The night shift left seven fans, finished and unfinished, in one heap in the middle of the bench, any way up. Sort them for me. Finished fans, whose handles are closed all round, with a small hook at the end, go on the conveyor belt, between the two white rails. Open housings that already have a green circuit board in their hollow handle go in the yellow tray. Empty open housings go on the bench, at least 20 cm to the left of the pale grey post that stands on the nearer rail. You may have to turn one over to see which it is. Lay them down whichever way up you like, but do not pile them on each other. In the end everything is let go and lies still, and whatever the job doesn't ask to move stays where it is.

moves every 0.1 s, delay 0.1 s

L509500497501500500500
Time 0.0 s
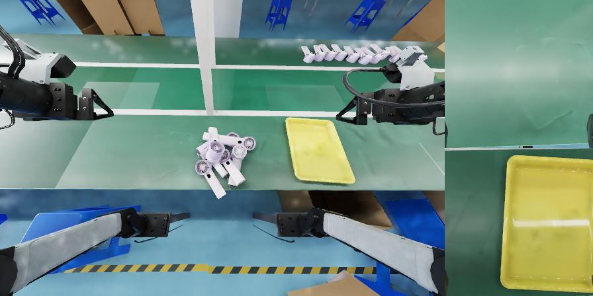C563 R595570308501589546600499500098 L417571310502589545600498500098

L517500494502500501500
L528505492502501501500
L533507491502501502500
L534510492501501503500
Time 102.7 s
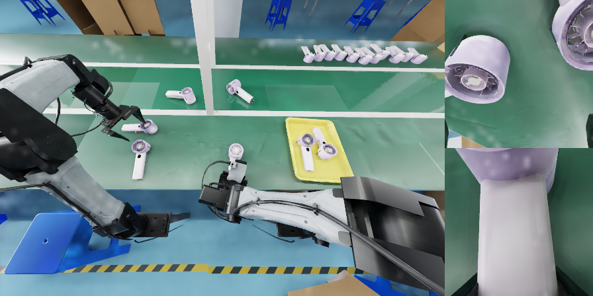C563 R516640289510567573597508479042 L412618327529595487543500590097

R505449513505501500490
R507447518505501500490
R511464514504500496490
R513479508503500493490
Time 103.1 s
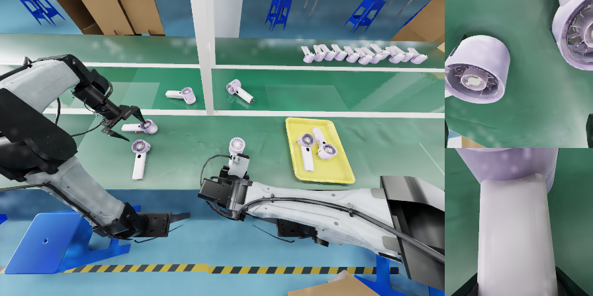C563 R516630292509567574597511478042 L412618327529595487543500590097

R511489502502499492490
R510492500502499493490
R510494501502499493490
R510494501502500494490
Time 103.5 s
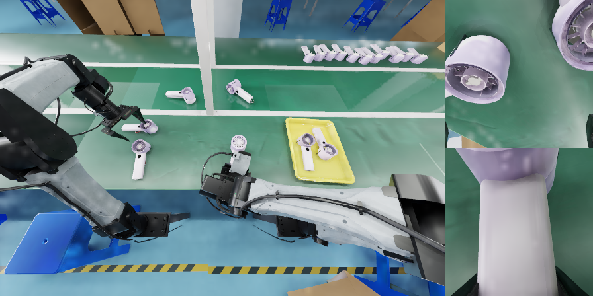C563 R518629293510567574597508478042 L412618327529595487543500590097

R509494501502500494490
R509493501502500494490
R510493501502500494490
R510494501502500494490
R509493501502500494490
R509493501502500495490
R509493501502500495490
R509493501502500495490
R509493501502501495490
R509493501502501495490
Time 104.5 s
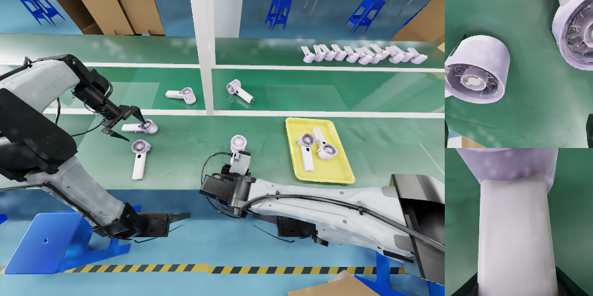C563 R518629293511567574598507479042 L412618327529595487543500590097

R508493501502501496490
R506493502503500496490
R506493502503500497490
R506493502503501497490
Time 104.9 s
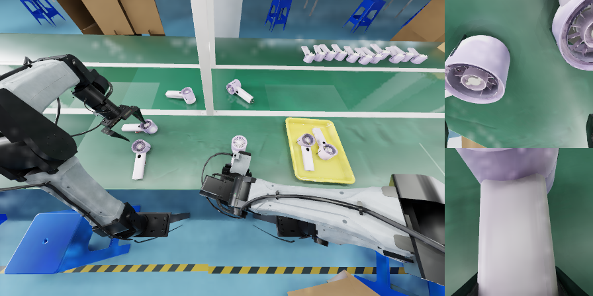C563 R519629293512567573598505479042 L412618327529595487543500590097

R506493502503501497490
R506493502503501497490
R506493502503501497490
R505493502503501497490
R505493502503501497490
R506493502503501497490
R505493502503501497490
R508489510503501498490
R511485518504501499490
R516481530504500500490
R517478536504499501490
R516477540504498501490
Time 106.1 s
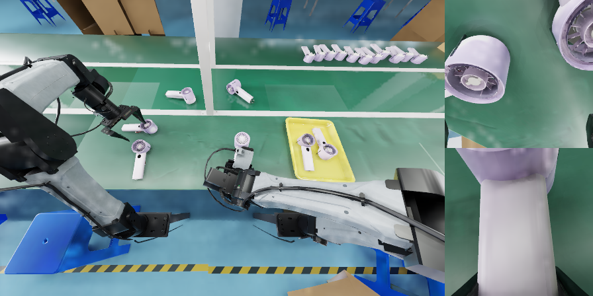C563 R523628299515567573597504477042 L412618327529595487543500590097

R513479541504497501490
R512483540503496500490
R512484540503495500490
R510483541503495501490
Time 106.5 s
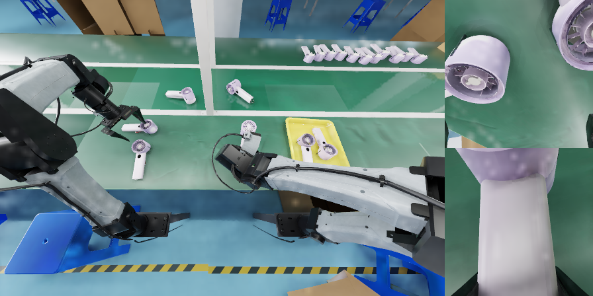C563 R530626312516566573597504476042 L412618327529595487543500590097

R509483542503495501490
R507483542503495502490
R504483544503495502490
R502483547503495502490
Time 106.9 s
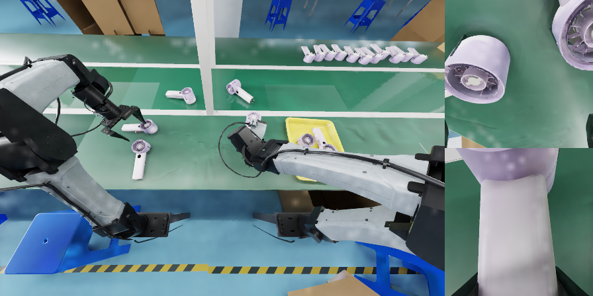C563 R537625323516567572597502477042 L412618327529595487543500590097

R501483549504495502490
R503483548504495502490
R505483547504496503490
R505483548504496503490
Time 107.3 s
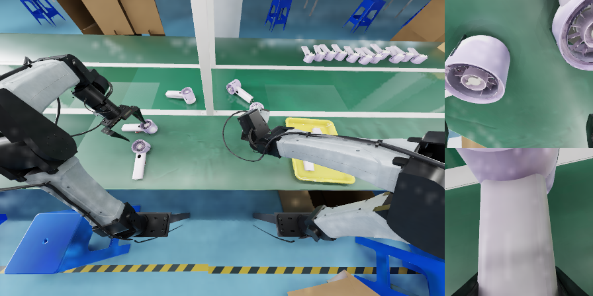C563 R541624337515568572597502478042 L412618327529595487543500590097

R505482549505496503490
R505483549505496503490
R505483548505495502490
R506483549505496502490
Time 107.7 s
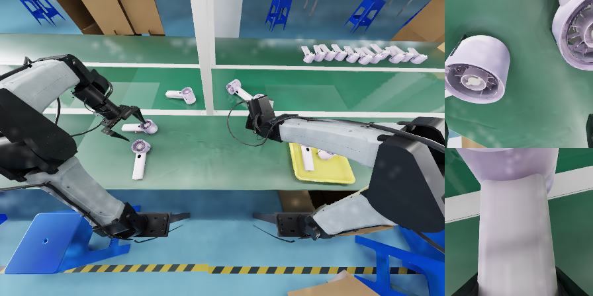C563 R547624350514568572598503478042 L412618327529595487543500590097

R507482549505496502490
R507482550505496503490
R508483549504496503490
R508486548504496502490
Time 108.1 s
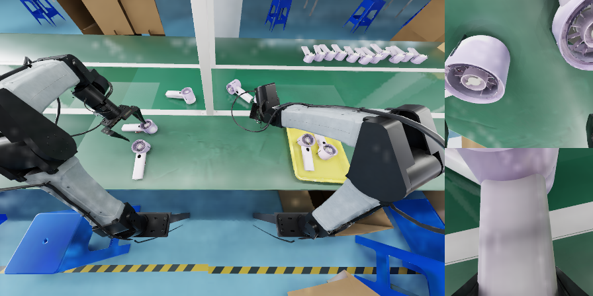C563 R552623363512568572598504479042 L412618327529595487543500590097

R509488546503496502490
R509490545502496501490
R510491545502496501490
R510491545503496501490
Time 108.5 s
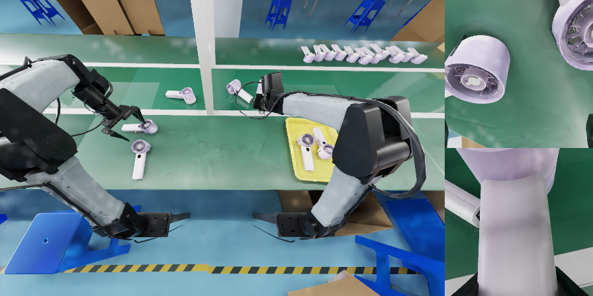C563 R557623377511568573598505481042 L412618327529595487543500590097

R511493544502497501490
R511494544502497501490
R511495544502497501490
R511498542502497501490
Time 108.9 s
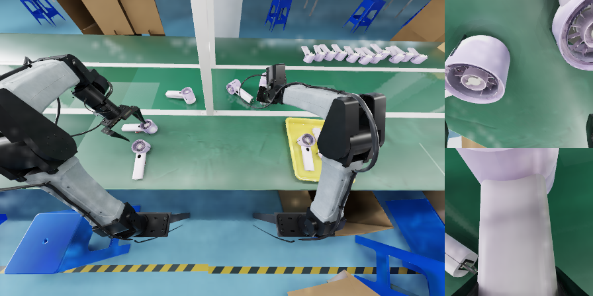C563 R562624391510568573598506481042 L412618327529595487543500590097

R511500541502497501490
R510504539502497501490
R510507536501497501490
R507511530
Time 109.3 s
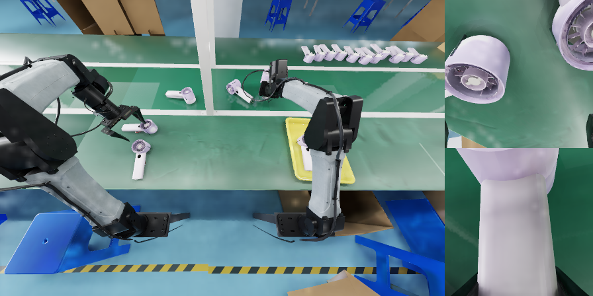C563 R568627404509567573598506482042 L412618327529595487543500590097

R505513524
R502515515
R499514510
R498510507
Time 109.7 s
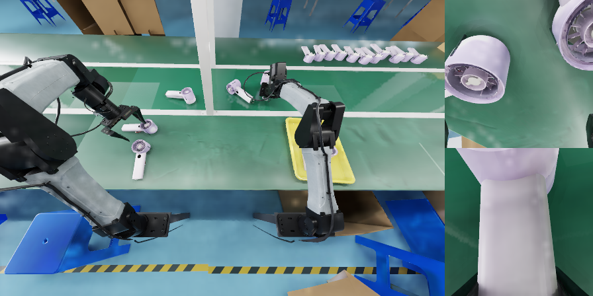C563 R571635410509569572598506483042 L412618327529595487543500590097

R497506508503499501490
R497504508504499501490
R498507507504499501490
R498503507504499501490
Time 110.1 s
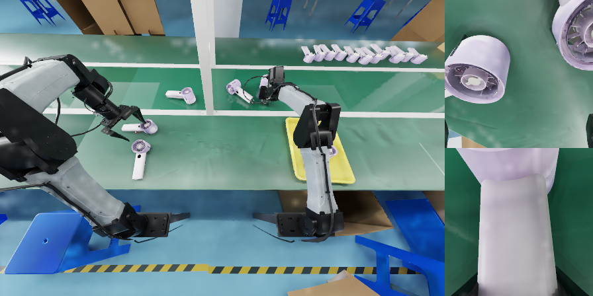C563 R571640410508570571598505483042 L412618327529595487543500590097

R498502506503499501490
R498501505502499501536
R498501504502499501536
R498501504502499501532
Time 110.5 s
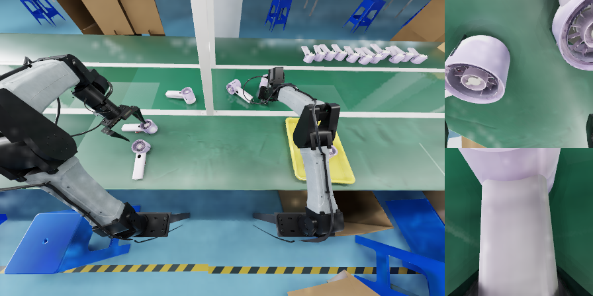C563 R571640410508569572598506483060 L412618327529595487543500590097

R498502504
R498502503
R499503503
R498503503
R498497501
R498492498502499501500
R497482494503499501500
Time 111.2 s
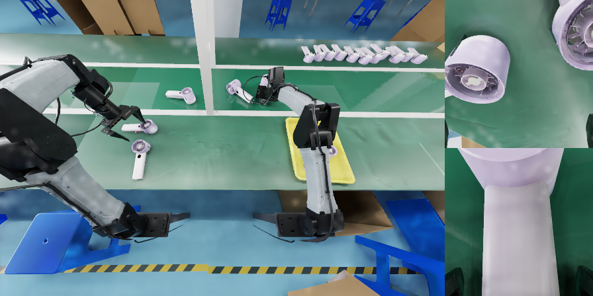C563 R571640411508569572598506483077 L412618327529595487543500590097

R497469491504499501500
R497454485503499501500
R495441483504499502500
R494430483506499502500
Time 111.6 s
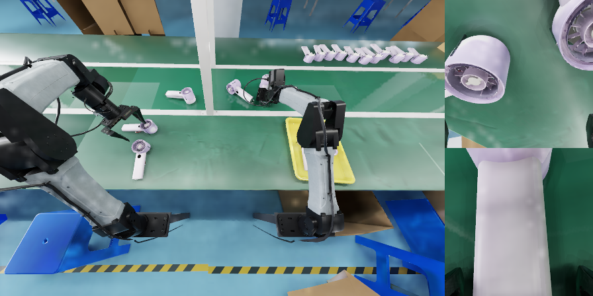C563 R571639406508570571599504484077 L412618327529595487543500590097

R494424483507500502500
R496431484507500502500
R498443483505500502500
R498465487
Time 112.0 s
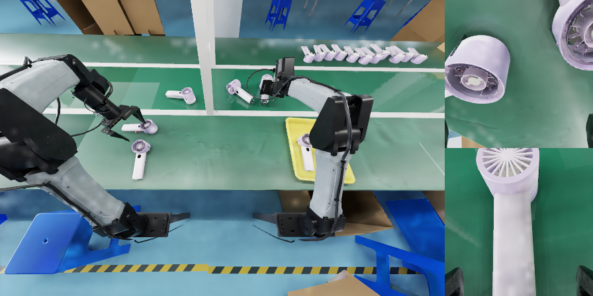C563 R572623401508567573599506484077 L412618327529595487543500590097

R497482491501500501500
R497491495500500501500
R496494497
R496494498500500501500
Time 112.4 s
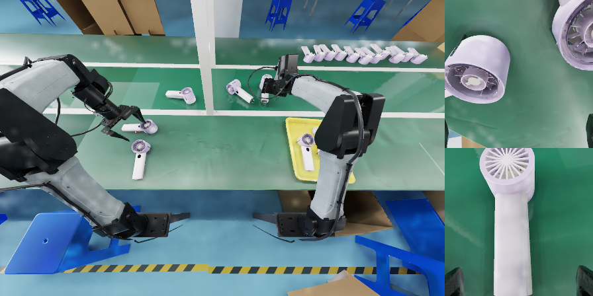C563 R572620399508568573599505484077 L412618327529595487543500590097

R496494499
R496494499
R496493499
R496493500
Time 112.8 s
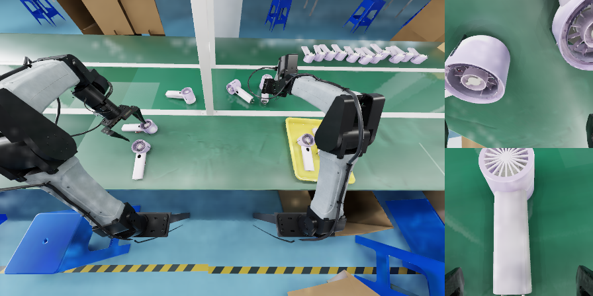C563 R572621398508568572599505484077 L412618327529595487543500590097

R496493500
R496492500
R496493500
R496493500
R496492500
R496492500
R496492500
R496492500
R496492500
R496492500
R496492500
R496492501
R496492501
R496492501
R496491501
R496491501
R496491501
R496491501
R497491501
R497492501
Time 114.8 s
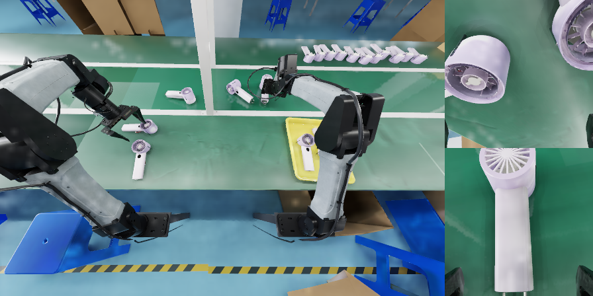C563 R571621398508569572598506483077 L412618327529595487543500590097

done
